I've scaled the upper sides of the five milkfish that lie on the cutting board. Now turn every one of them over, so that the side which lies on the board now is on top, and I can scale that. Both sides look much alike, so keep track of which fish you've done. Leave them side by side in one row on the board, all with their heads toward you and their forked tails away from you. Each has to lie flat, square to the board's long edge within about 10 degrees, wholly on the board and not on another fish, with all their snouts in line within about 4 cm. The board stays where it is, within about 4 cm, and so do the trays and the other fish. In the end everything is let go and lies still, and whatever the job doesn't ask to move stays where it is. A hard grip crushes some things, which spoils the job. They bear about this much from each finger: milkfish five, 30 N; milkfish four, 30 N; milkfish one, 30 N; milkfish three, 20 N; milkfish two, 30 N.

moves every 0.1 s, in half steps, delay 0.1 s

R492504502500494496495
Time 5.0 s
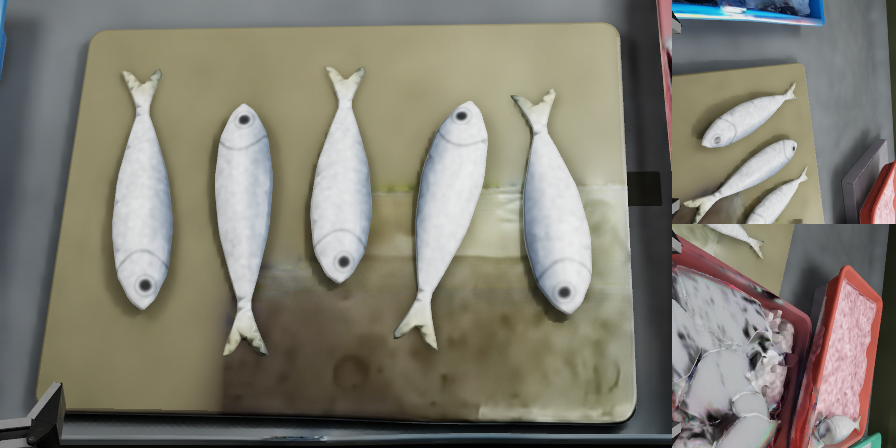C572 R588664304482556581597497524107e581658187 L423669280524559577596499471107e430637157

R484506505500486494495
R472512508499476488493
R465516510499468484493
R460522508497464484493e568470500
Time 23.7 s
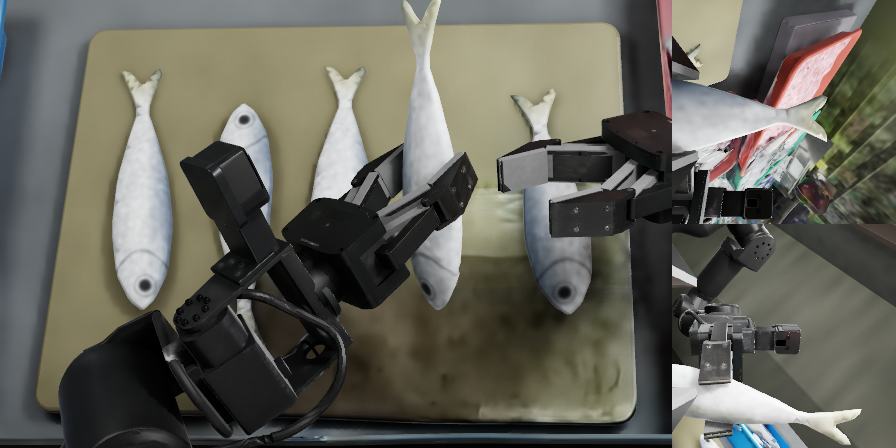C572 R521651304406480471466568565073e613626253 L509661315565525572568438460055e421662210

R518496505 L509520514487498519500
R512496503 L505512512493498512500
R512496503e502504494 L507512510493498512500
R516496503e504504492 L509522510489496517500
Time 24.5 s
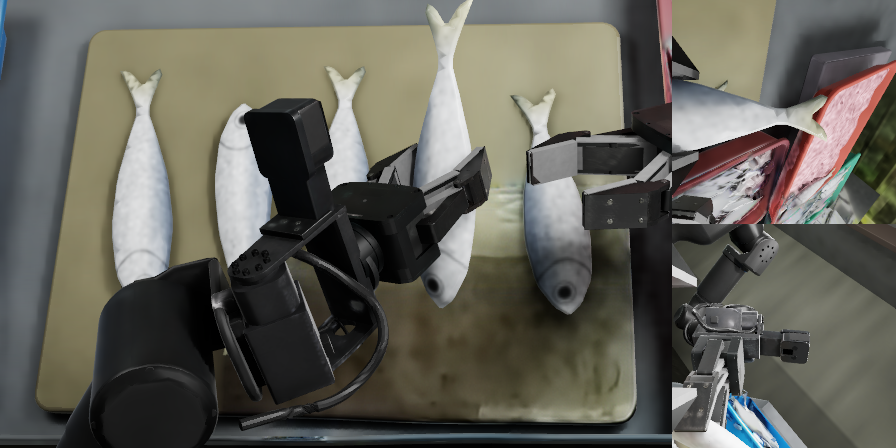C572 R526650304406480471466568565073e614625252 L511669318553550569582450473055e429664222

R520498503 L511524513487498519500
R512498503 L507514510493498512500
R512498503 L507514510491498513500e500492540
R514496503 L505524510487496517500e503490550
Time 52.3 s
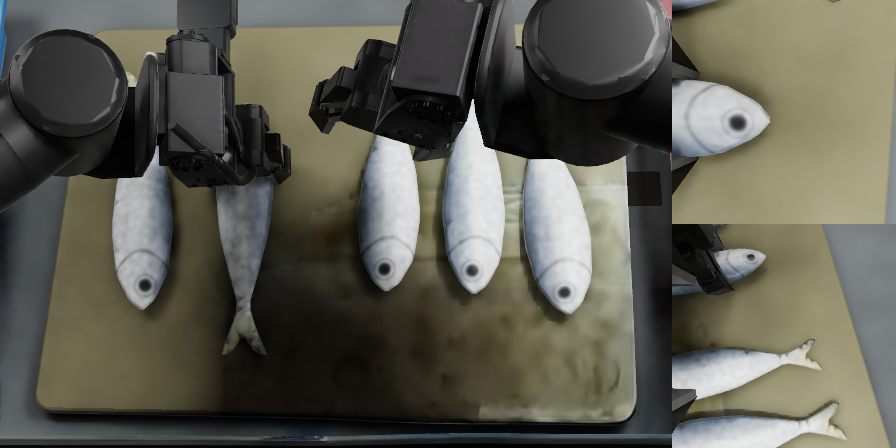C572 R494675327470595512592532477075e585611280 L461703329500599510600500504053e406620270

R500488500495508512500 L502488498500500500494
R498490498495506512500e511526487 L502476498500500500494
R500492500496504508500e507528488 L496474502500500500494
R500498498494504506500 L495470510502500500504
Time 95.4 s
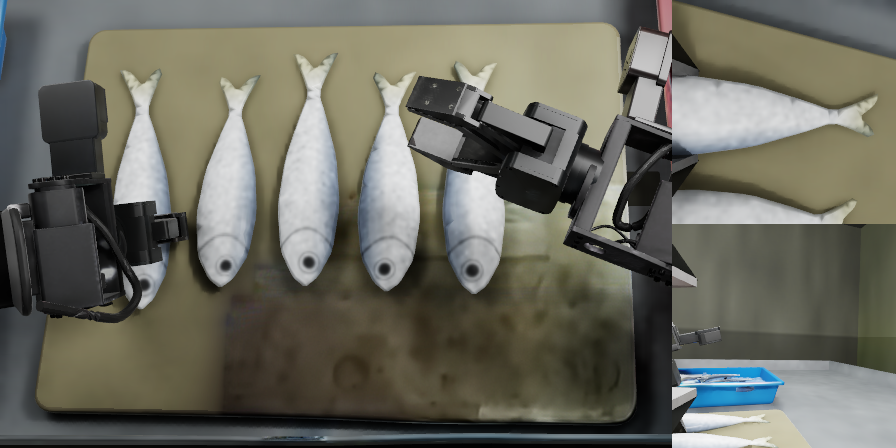C572 R501658324409498541499600503073e613626252 L436703315496594534600500509057e384624239

R487504489494506500500 L500502498500500500489
R485504487492506500500 L500502498500500500494
R485504485492504500500 L502492498500500500494
R487504487494504500500 L502482498500502500494
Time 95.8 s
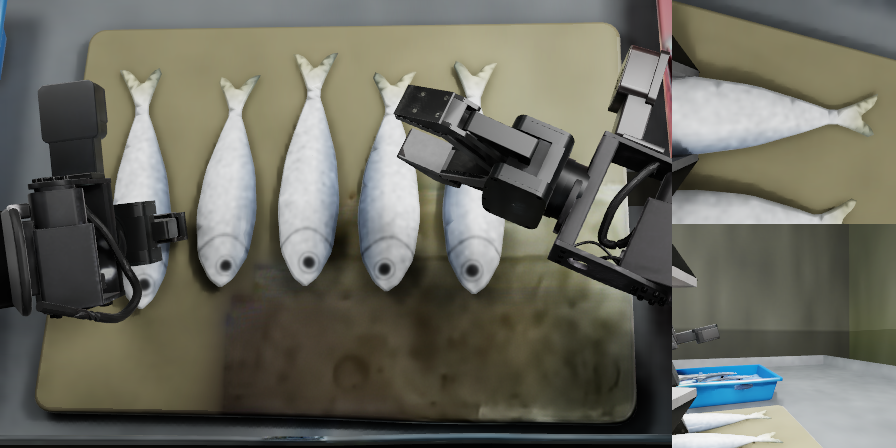C572 R499659322410500544499600499073e613627251 L437703315497594534600500510056e384623239

R489504489 L504472500500502496504
R489502491496502500500 L504464506500500492500
R490502493494502500500 L506462508502500492500
R490502493 L508464508502500492500
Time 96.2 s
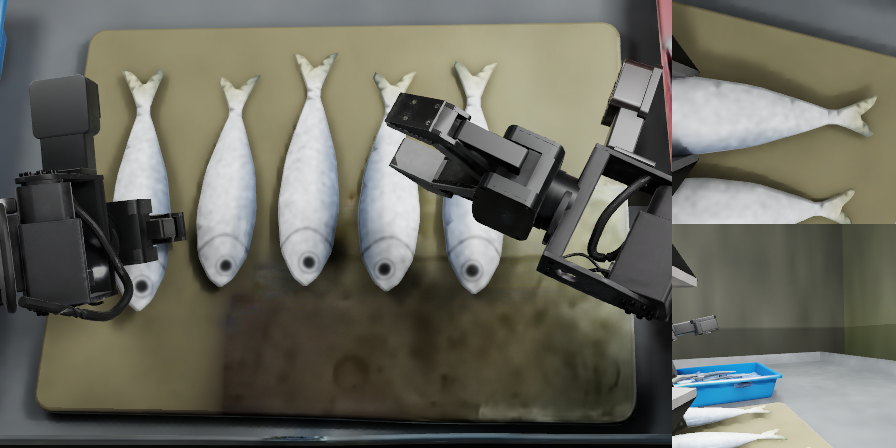C572 R497659321411501546499600497073e613628250 L438698314501595533600496509056e383621239

R494502494 L506476506502500494500
R494502494498502500500 L508476506502500492500
R494504492496504500500 L514474501499500486500
R491504490 L516468503499500484500
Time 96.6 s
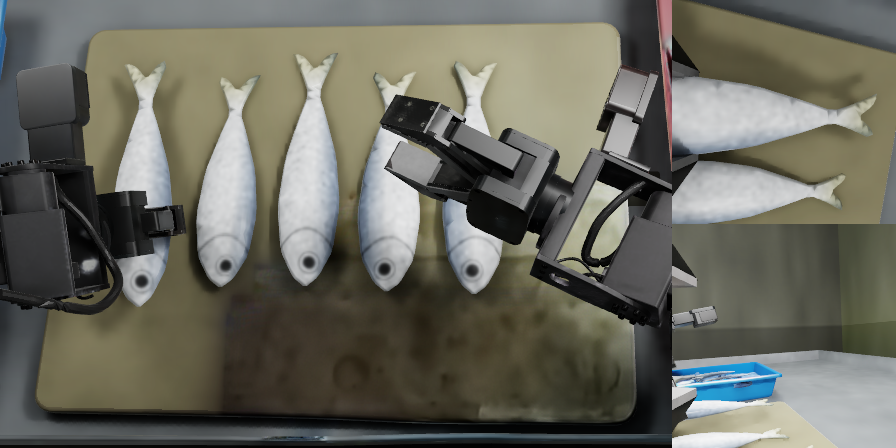C572 R497660321412501548499600496073e613629250 L440694314508595532599488509056e381619238

R491502490496502500500 L514468503501498484500
R492502494 L512472505501500488500
R492502492496502500500 L514478501499500484500
R492504492 L522480501499500478500
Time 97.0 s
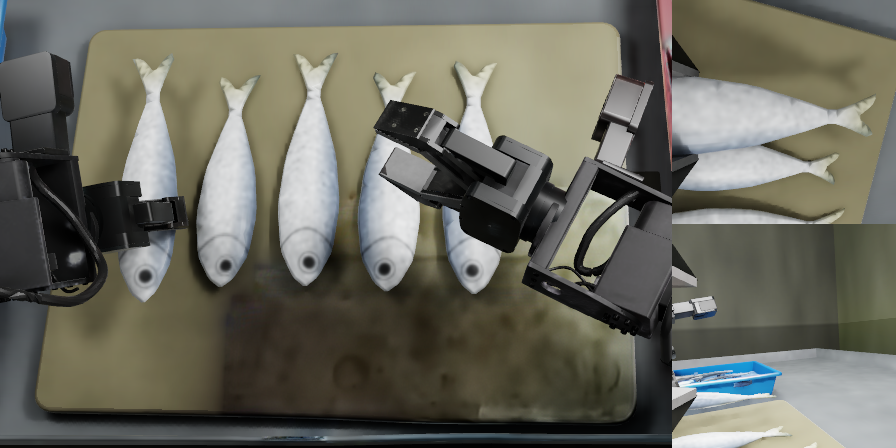C572 R496660320413502549499600494073e613630249 L444689313519593530597477509056e380617237

R489504489494502500500 L518480501499498478500e495498488
R492504492 L512486499499498484500
R491502490496502500500 L514486499497500484500
R492502492496504500500e495514490 L520482497497500478500
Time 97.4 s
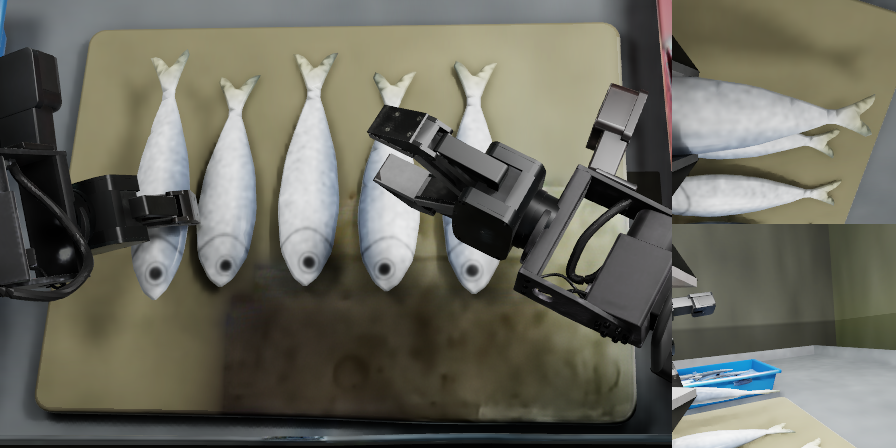C572 R495660319414503551499600492073e612631249 L448686313532590529593464510056e379616235

R487502489e493516490 L522480501499500476500
R492502492496502502500 L510486501499498486500
R494504492 L514486499497498486500
R492504492494502500500 L520482499497500478500
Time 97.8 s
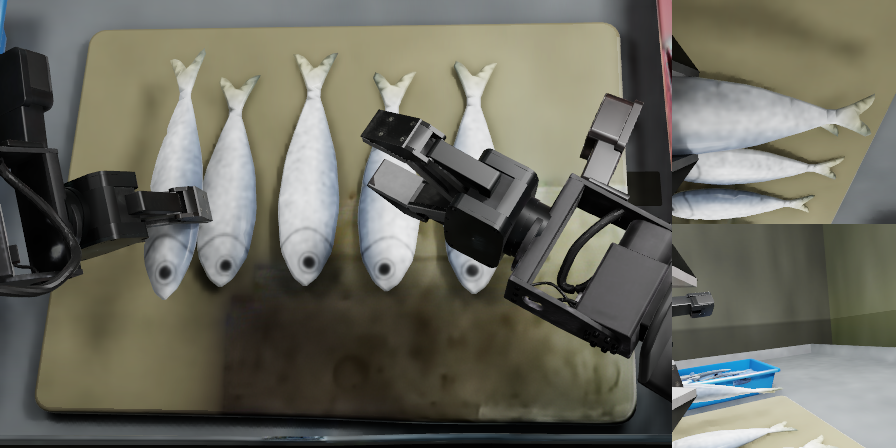C572 R494660318415504552498600490073e612633248 L452683312544585527587452511056e379615234

R489504491494502500500 L522480499499500476500
R491500490 L512486501499498486500
R492502492496502500500 L514486499499500484500
R492504492 L520482499499500478500
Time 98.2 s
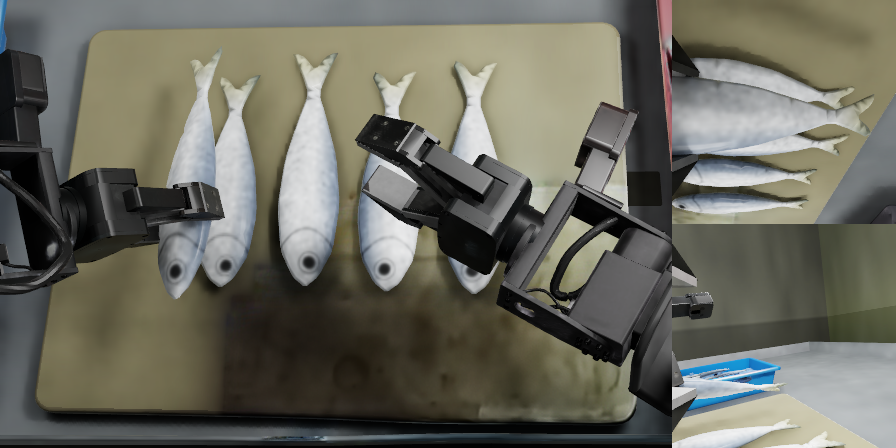C572 R493661318416505554498599488073e611633247 L457680311556578526579439512056e378615234

R489502489496502500500 L520482497497500476500
R492504492 L514486499497500484500
R489504491496502500500 L514486501497498484500
R491504490494504500500 L524480499499500478500
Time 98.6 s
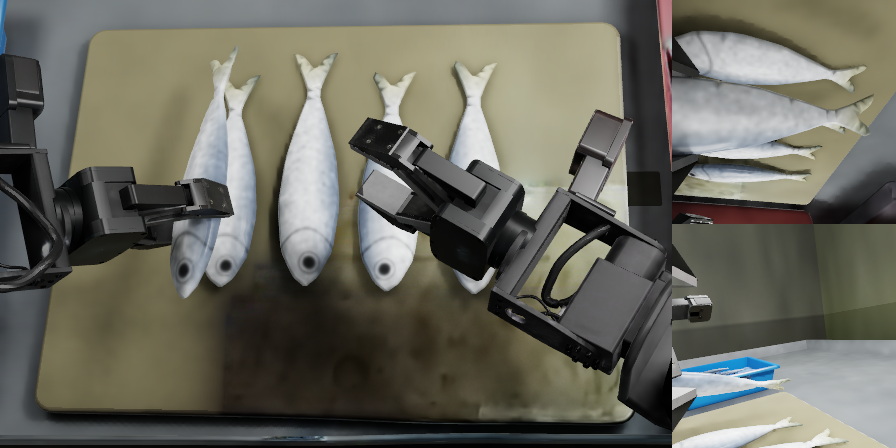C572 R491661317417506555498599487073e611634247 L460677311567570524569429514056e378615233

R489504487494502500500 L526480496499500476500
R491504490 L518486499497500484500
R492504492496502500500 L518486499497500484500
R491504490 L522480499499500478500
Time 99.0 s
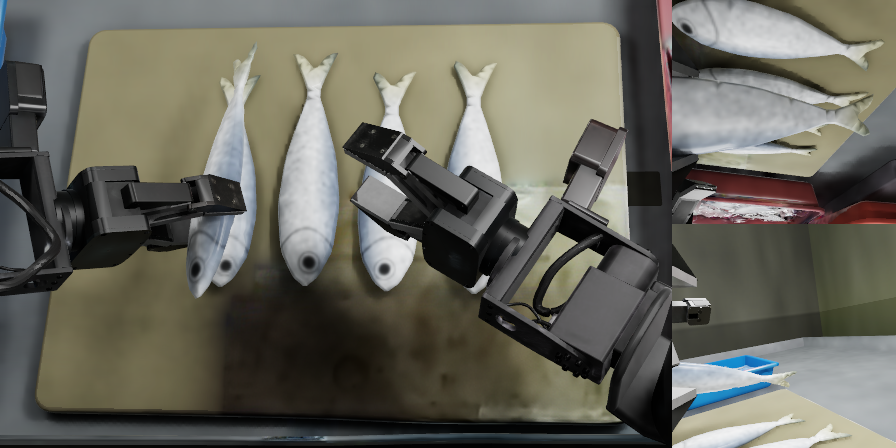C572 R490661316418507557498599484073e610636247 L464674310576561523559421515056e379616233

R487504487494502500500 L526480496496500474500
R491504490 L518486499497500482500e506520498
R491502490496502502500 L518486499499500484500
R492504492496502500500 L522480499499500478500
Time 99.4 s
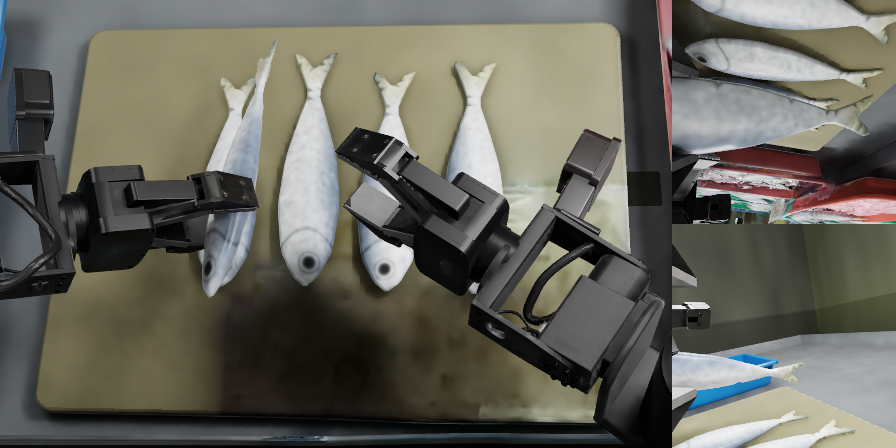C572 R489662315419508558498598482073e609637247 L468671309584550522547413516056e380619233

R489504489494502500500 L526480496497500476500
R491502490 L516486499497500484500
R491504490496502500500 L518484499499500482500
R491504490 L522480499499500476500
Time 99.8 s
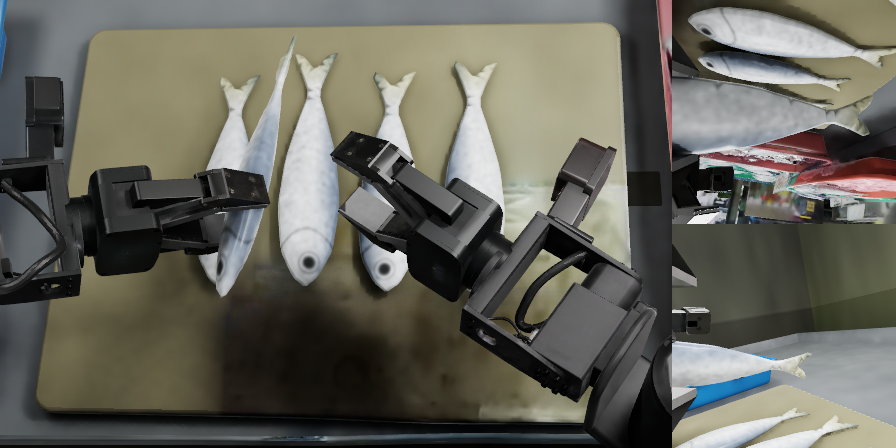C572 R488662314420510559497598480073e608638246 L472668309590538521534408518056e381622233

R489504489496502500500 L524482495497500476500
R491504490 L516486499497500484500
R488504495 L516486497497500484500
R484504501496500500500 L518484499499500482500
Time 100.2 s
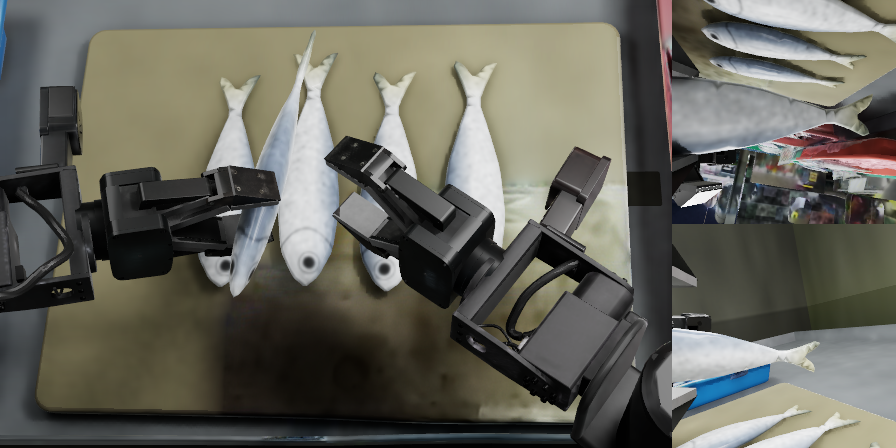C572 R486662313421510560497598479073e606639246 L476665308594526521522404520056e383625233

R484506503 L518486497497500484500
R486502505 L516488497497500486500
R488502507498502500500 L514486497499500486500
R492502502e490510497 L510492497500500492500
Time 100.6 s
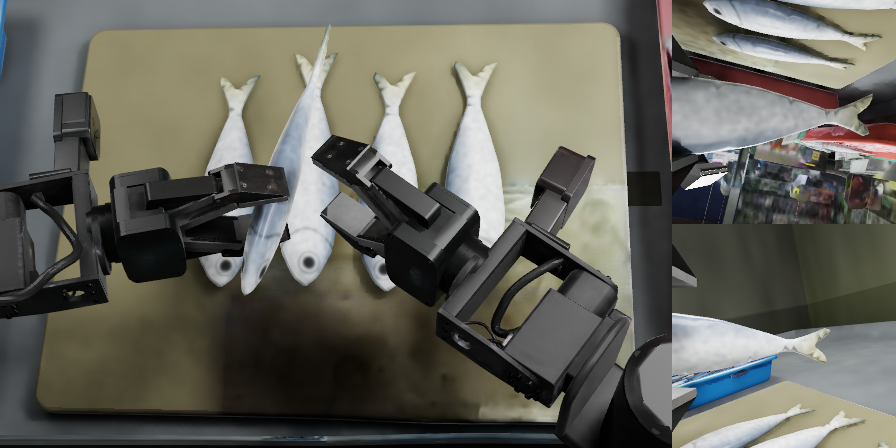C572 R484663314421511561497597478073e604641247 L479663308597516521511403521056e384628233

R490502503 L506494500500500494500
R490504503 L506492500500500492500
R488502503 L508492500500500492500
R490502505 L508494500500500494500
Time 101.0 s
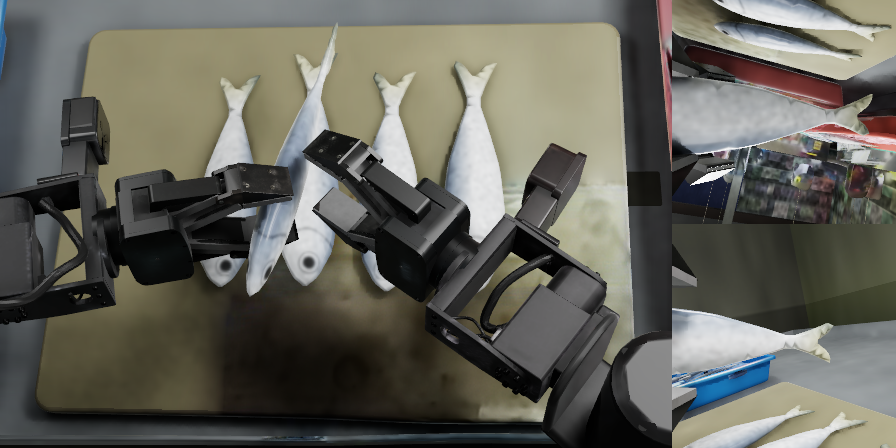C572 R482663315421511561497597478073e602642248 L480662307597512521507403522056e385629233

R490500505 L508492500500500494500
R490500505 L506492500500500494500
R490500505 L506492498500500494500
R492502504 L504494500
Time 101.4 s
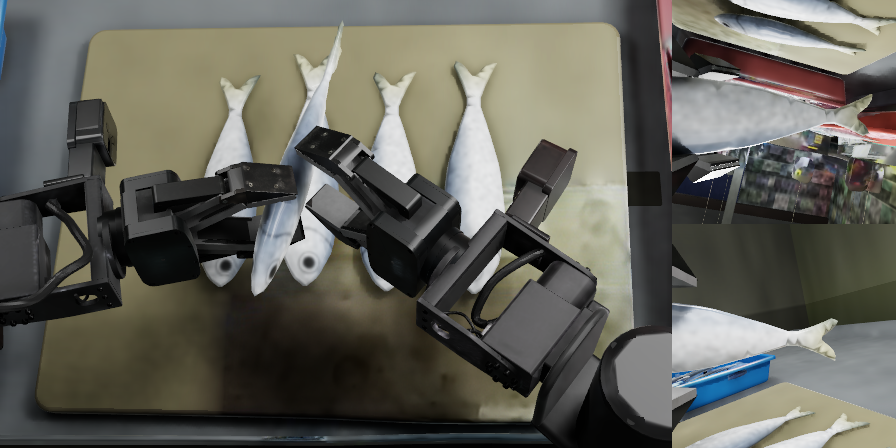C572 R481663316421511561497597478073e601642249 L481662307597509521504403522056e386630233

R490500505 L502496500e506510498
R490500505 L502496500
R490500505 L502496502
R492502504 L500496502
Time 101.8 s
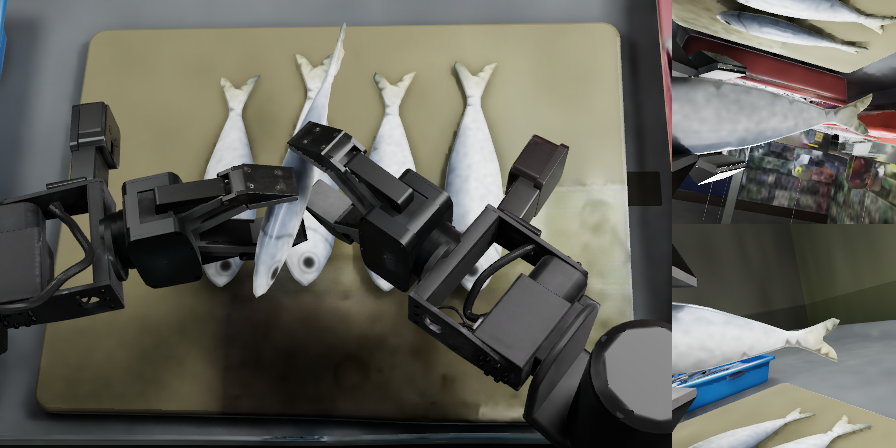C572 R480664318421511561497597478073e600643249 L482662307597508521504403523056e386631233

R492500504 L500496502
R492500504
R494500502
R496500498
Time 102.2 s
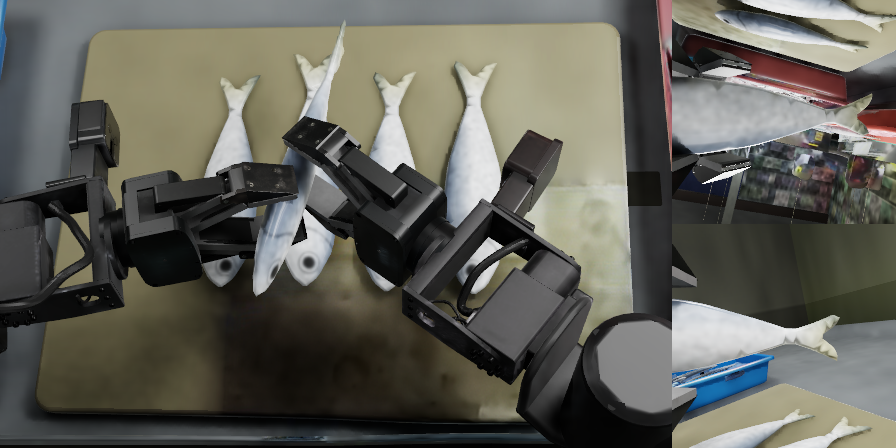C572 R479664318421511561497597478073e599643250 L482661307597508521503403522056e386631233

hold
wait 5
R500500500500500500495
R500500500500500500495
R500500500500500500490
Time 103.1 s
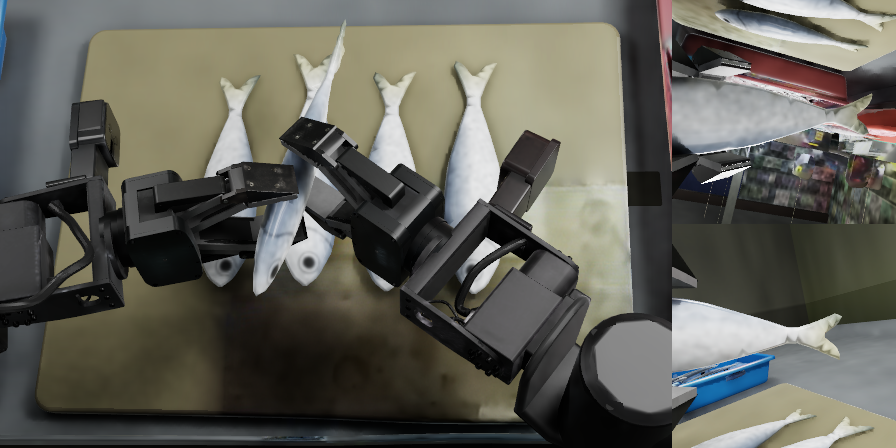C572 R478664318421511561497597477069e598643250 L482661307597508521503403522056e386632233

R500500500500500500490
R500500500500500500490
R500500500500500500490
R500500500500500500490
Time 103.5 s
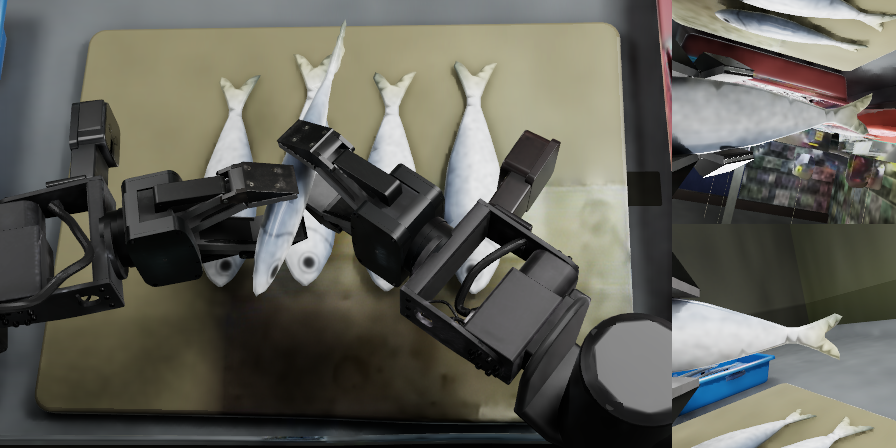C572 R478664318421511561497597477057e598643250 L481661307597508521504403522056e386632233

R500500500500500500490
R500500500500500500490
R500500500500500500495
R500500500500500500495
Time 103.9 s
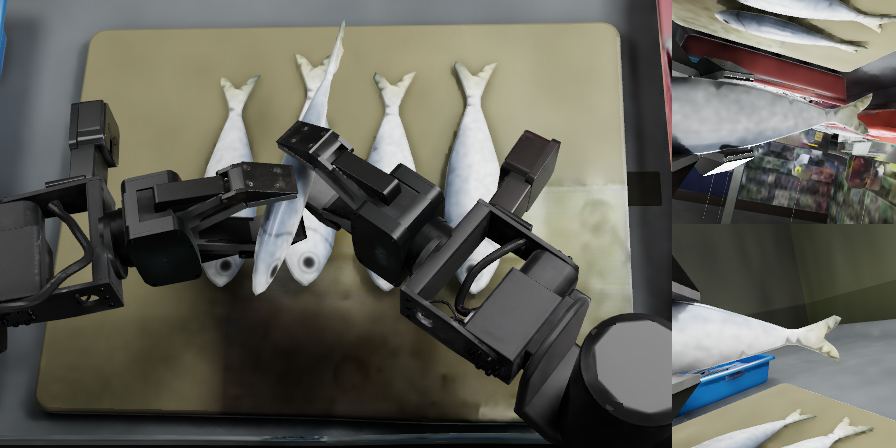C572 R478664318421511561497597477055e598643250 L481662307597508521504403522056e386632233

R498500500500500500495 L502498500500502500514
R498500500500500500505
hold
L498504500500500502495
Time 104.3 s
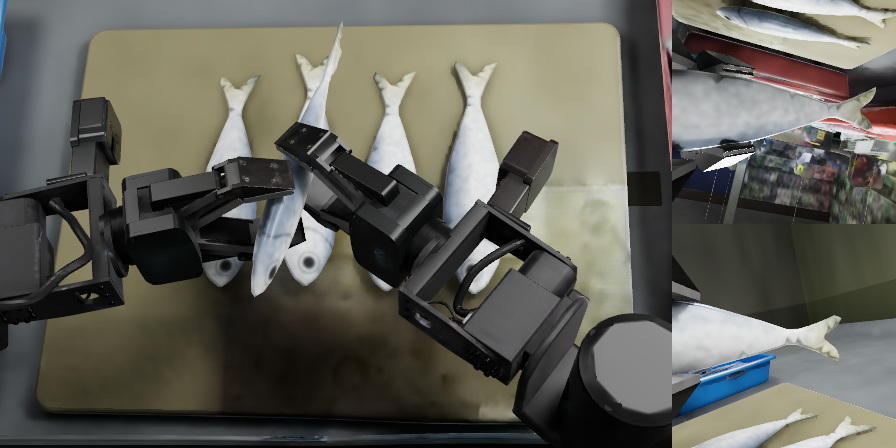C572 R478664318421512561497597477055e598643250 L482661307598508520503403522068e387632233

L498504500
L498504500
R504498498 L490500499500500500510
R508498496 L482498497500500500511
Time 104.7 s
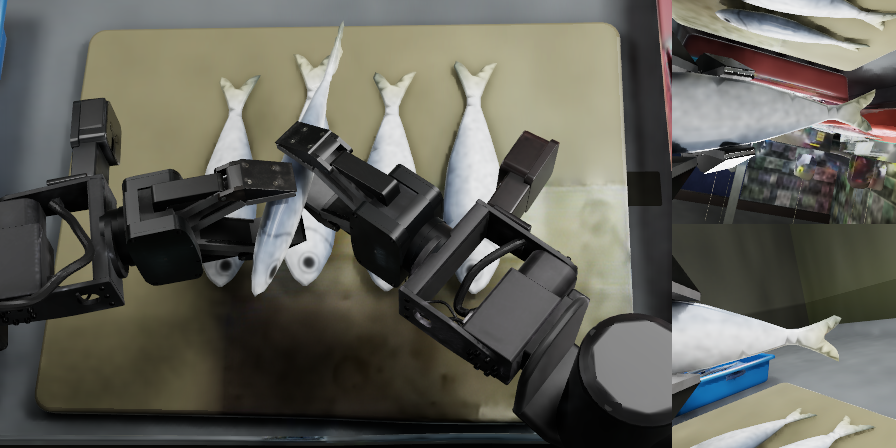C572 R478664318421512561497597477055e599643250 L481661307598508520503403522065e386631233

R516500493500498496500 L474500496500498500508
R522504493500498492500 L470500496
R524504495501498490500 L470502494
R518502497502498492500 L476500497
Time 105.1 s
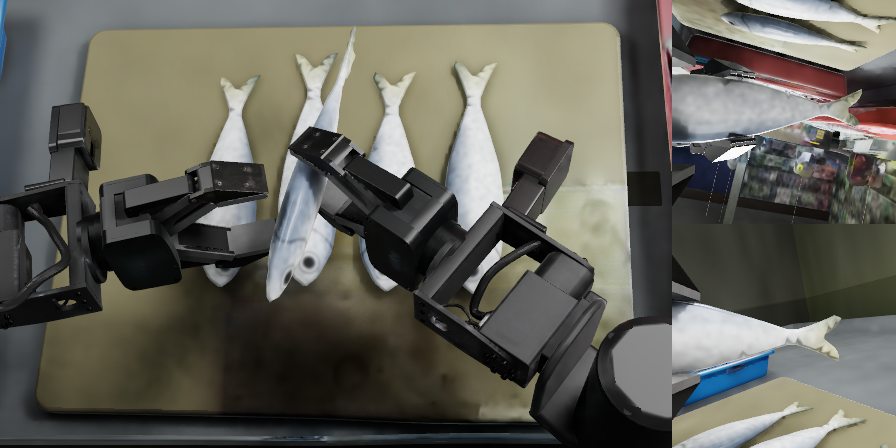C572 R482665317421515560501597477055e602641250 L476660306598507520503402522072e384629232

R520506501499496486500 L476500495
R522510505499496480500 L472500496
R527508508501496480500 L468500496
R522506505501496484500 L476500497
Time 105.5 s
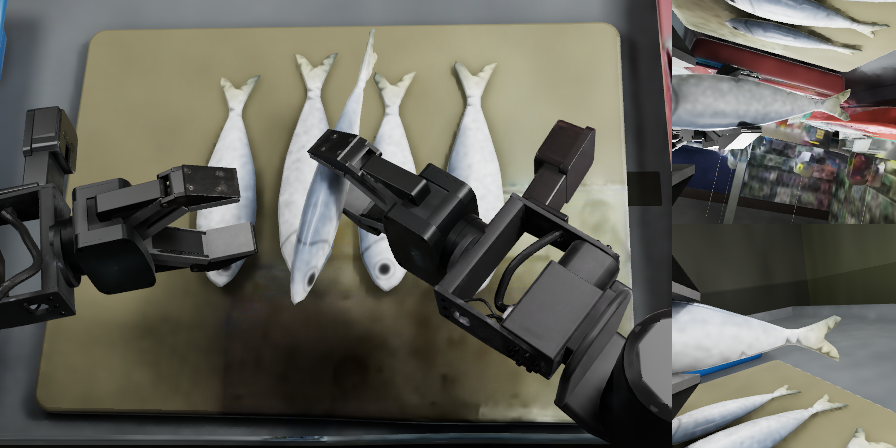C572 R486667317422526558514596476055e605637250 L471660305598507520503403522072e383626231

R522508505501496484500 L482500499
R524510505501494480500 L484500499
R526510506501494478500 L484500499
R525506509501496482500e512488499 L486502499
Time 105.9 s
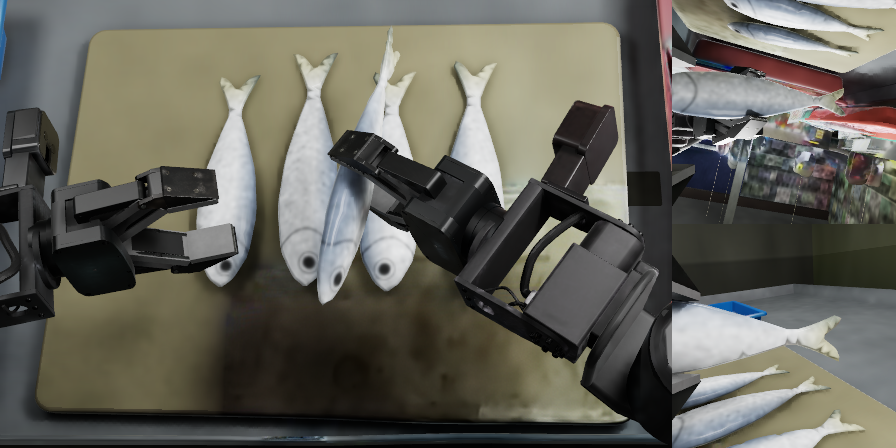C572 R491670318425537555528593477055e608634251 L468659305598507521503403522072e382624230

R522506507501496482500e510490497 L486500499
R526510506501496482500 L484500499
R529512508501496480500 L482500499
R525510509501496480500 L486500499
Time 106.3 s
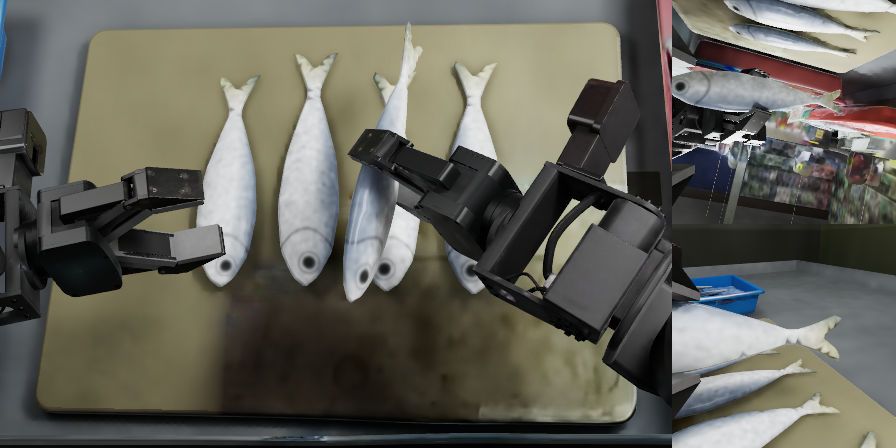C572 R496672319429547552541588478055e610631252 L465659305598507520503403522072e381623230

R525508509501496482500 L486500499
R527510508501496480500 L486500497
R531512508501496478500 L484500499
R525510509501496482500 L486500499
